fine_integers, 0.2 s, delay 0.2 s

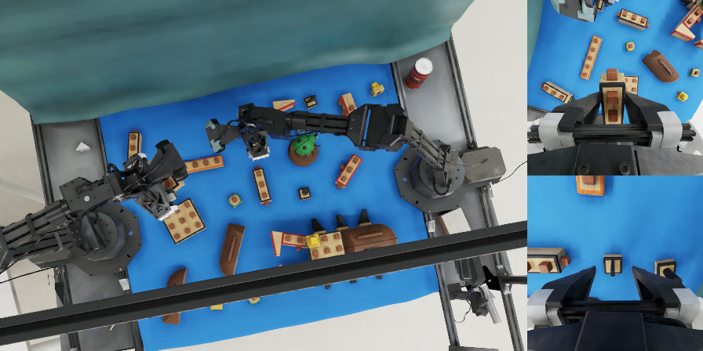R 196 8 43, 2 0 -100, 100 9 2, 55. L 55 231 274, 12 -34 -93, -93 -38 2, 31. Camera -193 47 1399, 20 -3 -98, -18 -98 0
19649,787,4292,21124,23104,233,5495,5538,23121,27441,24011,-16080,4342,3107

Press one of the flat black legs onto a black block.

19432,651,2335,21066,23026,-39,5608,5623,22982,27029,24161,-16182,4133,0
